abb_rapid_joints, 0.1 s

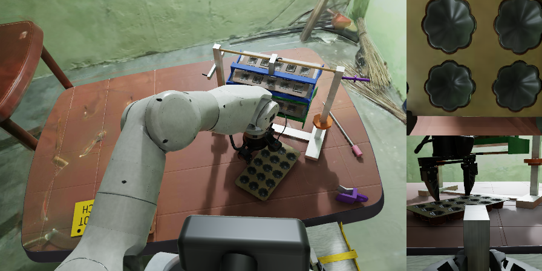R joints 19 86 -89 -108 3 -53 12, 140 -162 44, 97 24 -3, 24 -97 -1, 14. L joints -12 -98 57 -61 -52 7 -47, 478 -25 24, 4 -2 -100, -79 61 -4, 82. Camera -4 -11 851, 54 17 -82, 9 -99 -14
T_ROB_R: MoveAbsJ [18.5,86.0,-88.6,-108.1,3.3,-53.0,12.4], vmax, fine, tool0;
T_ROB_R: g_MoveTo 13.9;
T_ROB_L: MoveAbsJ [-11.5,-98.3,56.6,-60.9,-51.8,6.6,-47.2], vmax, fine, tool0;
T_ROB_L: g_MoveTo 81.9;

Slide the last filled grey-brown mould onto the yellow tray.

T_ROB_R: g_MoveTo 0.0;
T_ROB_L: MoveAbsJ [-11.0,-99.9,56.6,-60.2,-50.5,4.4,-47.7], vmax, fine, tool0;
T_ROB_L: g_MoveTo 82.4;
